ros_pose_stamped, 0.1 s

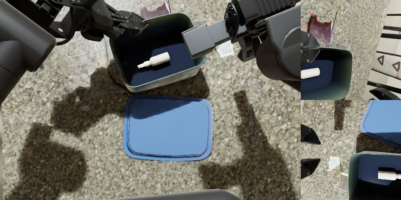R 448 -208 145, 10 -13 -99, 93 36 4, 30. L 517 2 88, 19 -75 -64, -93 -34 12, 3. Camera 145 4 894, 23 -3 -97, -1 -100 2
right_pose: {position: {x: 0.4482, y: -0.2077, z: 0.1451}, orientation: {x: 0.567, y: 0.820, z: -0.027, w: 0.078}}
right_gripper: {position: 0.0298}
left_pose: {position: {x: 0.5167, y: 0.0021, z: 0.0885}, orientation: {x: 0.756, y: -0.498, z: 0.313, w: 0.288}}
left_gripper: {position: 0.0028}

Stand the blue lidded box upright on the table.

right_pose: {position: {x: 0.4575, y: -0.2097, z: 0.1502}, orientation: {x: 0.569, y: 0.818, z: -0.042, w: 0.078}}
right_gripper: {position: 0.0297}
left_pose: {position: {x: 0.5343, y: 0.0010, z: 0.0732}, orientation: {x: 0.757, y: -0.496, z: 0.310, w: 0.290}}
left_gripper: {position: 0.0000}
